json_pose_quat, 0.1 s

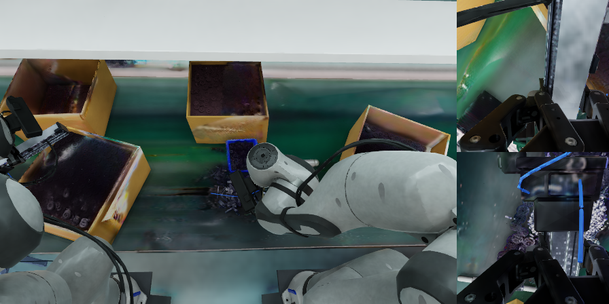R 325 -186 96, 14 -22 -97, 93 37 6, 33. L 386 606 223, 10 25 -96, -78 -59 -23, 33. Camera -8 -11 942, 50 -4 -87, -2 -100 3
{"right": {"position": [0.325, -0.186, 0.096], "rotation": [0.121, 0.559, 0.819, -0.049], "gripper": 0.033}, "left": {"position": [0.386, 0.606, 0.223], "rotation": [0.134, -0.890, 0.435, 0.009], "gripper": 0.033}}

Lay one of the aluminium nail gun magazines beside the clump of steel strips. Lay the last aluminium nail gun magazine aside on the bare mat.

{"right": {"position": [0.308, -0.168, 0.095], "rotation": [0.118, 0.574, 0.809, -0.042], "gripper": 0.000}, "left": {"position": [0.378, 0.640, 0.222], "rotation": [0.123, -0.911, 0.394, 0.025], "gripper": 0.000}}
